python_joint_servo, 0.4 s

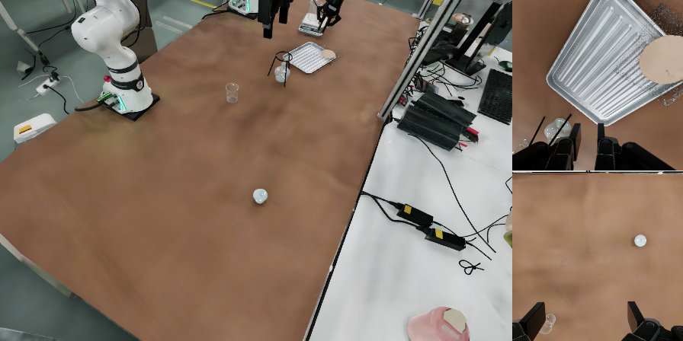R joints 4 2 1 -87 -1 94 5, 588 -476 497, 10 -1 -99, 1 -100 1, 88. L joints -4 17 -13 -120 -39 132 -102, 531 271 162, -10 -51 -85, 89 33 -31, 22. Camera 858 -1137 869, -22 53 -82, 88 47 7
right.servo_j([0.062, 0.030, 0.018, -1.515, -0.020, 1.646, 0.088])
right.gripper.move(0.088)
left.servo_j([-0.074, 0.294, -0.224, -2.103, -0.673, 2.311, -1.785])
left.gripper.move(0.022)

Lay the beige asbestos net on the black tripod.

left.servo_j([0.152, 0.552, -0.104, -1.837, -0.874, 1.924, -2.117])
left.gripper.move(0.028)
